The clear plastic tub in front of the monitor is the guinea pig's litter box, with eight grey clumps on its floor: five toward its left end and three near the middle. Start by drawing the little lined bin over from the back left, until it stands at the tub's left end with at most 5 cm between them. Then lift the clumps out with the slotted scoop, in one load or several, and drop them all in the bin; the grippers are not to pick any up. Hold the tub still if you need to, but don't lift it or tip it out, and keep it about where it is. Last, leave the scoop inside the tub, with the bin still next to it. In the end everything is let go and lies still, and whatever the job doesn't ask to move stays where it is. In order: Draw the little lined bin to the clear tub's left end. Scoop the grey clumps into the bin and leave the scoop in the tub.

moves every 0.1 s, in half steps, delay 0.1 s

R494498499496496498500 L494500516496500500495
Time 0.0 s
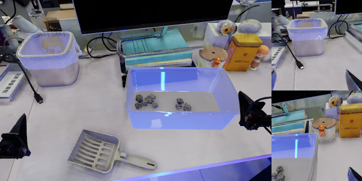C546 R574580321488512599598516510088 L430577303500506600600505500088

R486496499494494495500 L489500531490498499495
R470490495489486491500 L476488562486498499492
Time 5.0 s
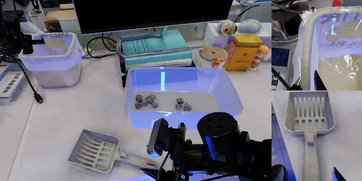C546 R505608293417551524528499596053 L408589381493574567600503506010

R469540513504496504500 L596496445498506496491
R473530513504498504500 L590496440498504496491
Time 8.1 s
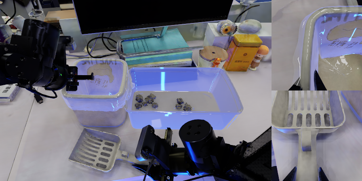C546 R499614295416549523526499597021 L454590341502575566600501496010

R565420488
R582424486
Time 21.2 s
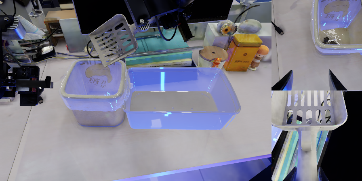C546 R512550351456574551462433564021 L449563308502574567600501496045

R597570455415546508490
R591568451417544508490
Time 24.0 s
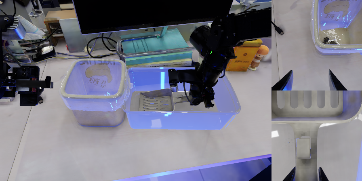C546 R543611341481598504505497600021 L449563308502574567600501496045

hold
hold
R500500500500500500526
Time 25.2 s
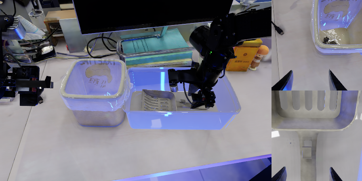C546 R543610340481598503505498600046 L449563308502574567600501496045

R501400488
R504388484
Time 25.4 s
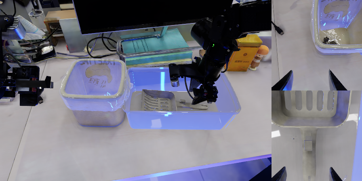C546 R543600340480598504505496600046 L449563308502574567600501496045

R504392480
R504420480
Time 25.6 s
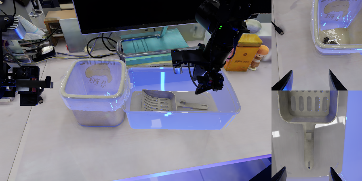C546 R543592340480598505505496600046 L449563308502574567600501496045

R502444482
R501474488
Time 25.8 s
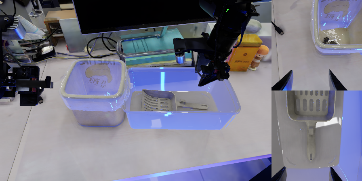C546 R543585339480598505504496600046 L449563308502574567600501496045

R501488492
R500494496
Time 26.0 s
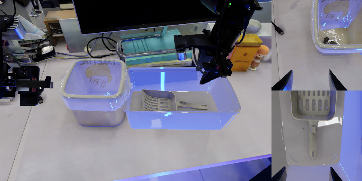C546 R544583338480598504504497600046 L449563308502574567600501496045

R500496498
R500496498
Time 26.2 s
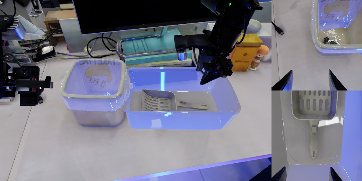C546 R544583338480598503504498600046 L449563308502574567600501496045

R500496498
R500496498
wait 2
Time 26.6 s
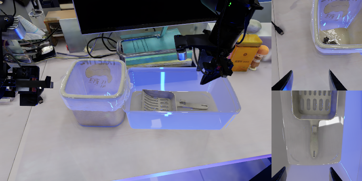C546 R544583338481598503504498600046 L449563308502574567600501496045

hold
hold
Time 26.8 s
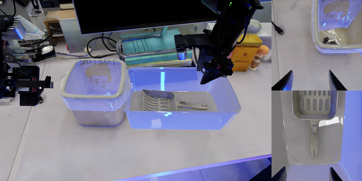C546 R544583338480598503504498600046 L449563308502574567600501496045

hold
hold
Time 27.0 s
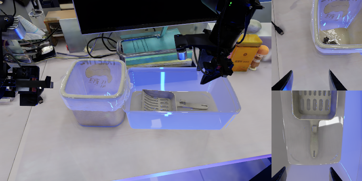C546 R544582338480598503504497600046 L449563308502574567600501496045

hold
hold
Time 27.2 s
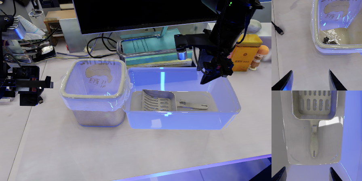C546 R544582338480598503504497600046 L449563308502574567600501496045

hold
hold
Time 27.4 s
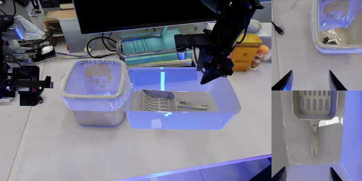C546 R544582338480598503504497600046 L449563308502574567600501496045

hold
hold
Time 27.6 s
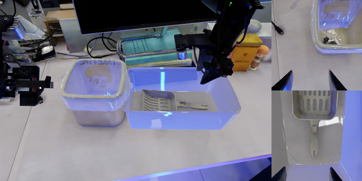C546 R544582338480598503504497600046 L449563308502574567600501496045

hold
hold
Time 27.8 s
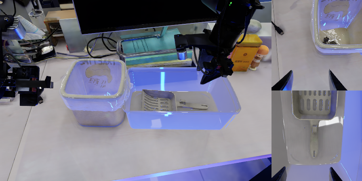C546 R544582338480598503504497600046 L449563308502574567600501496045

done
